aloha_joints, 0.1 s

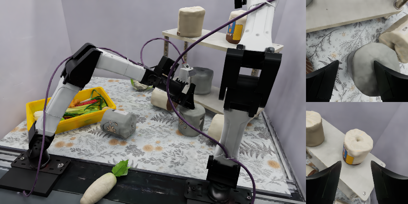R joints -10 82 117 -41 -12 -13, 385 -350 523, 100 2 -9, 4 -98 20, 62. L joints -50 128 99 -5 10 -9, 364 -183 105, 40 -74 -55, -79 -58 21, 74. Camera -446 -198 597, 84 18 -52, 21 -98 0
[-0.881, 2.241, 1.734, -0.085, 0.174, -0.161, 0.81, -0.178, 1.437, 2.050, -0.707, -0.206, -0.218, 0.69]

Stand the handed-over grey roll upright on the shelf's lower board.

[-0.887, 2.265, 1.744, -0.072, 0.167, -0.166, 0.37, -0.178, 1.437, 2.050, -0.707, -0.206, -0.218, 0.69]
